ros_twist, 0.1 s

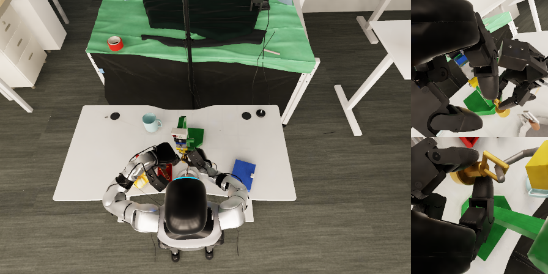R 342 37 102, 13 91 -38, 99 -14 0, 14, tips 4 73 129, 3 95 124, -44 44 62. L 248 91 237, 20 6 -98, -30 95 0, 22, tips 17 -66 129, 16 -93 132, -33 -36 59. Camera -162 -46 1157, 50 -2 -86, -5 -100 0

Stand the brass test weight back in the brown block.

right_twist: {linear: {x: -0.007, y: -0.060, z: 0.047}, angular: {x: 0.00, y: 0.00, z: 0.00}}
right_gripper: {position: 0.000}
right_thumb: {thumb_x: 0.000, thumb_y: 0.000, thumb_z: 0.000}
right_index: {index_x: 0.000, index_y: 0.000, index_z: 0.000}
right_middle: {middle_x: 0.000, middle_y: 0.000, middle_z: 0.000}
left_twist: {linear: {x: 0.000, y: 0.000, z: 0.000}, angular: {x: 0.00, y: 0.00, z: 0.00}}
left_gripper: {position: 0.030}
left_thumb: {thumb_x: 0.000, thumb_y: 0.000, thumb_z: 0.000}
left_index: {index_x: 0.000, index_y: 0.000, index_z: 0.000}
left_middle: {middle_x: 0.000, middle_y: 0.000, middle_z: 0.000}
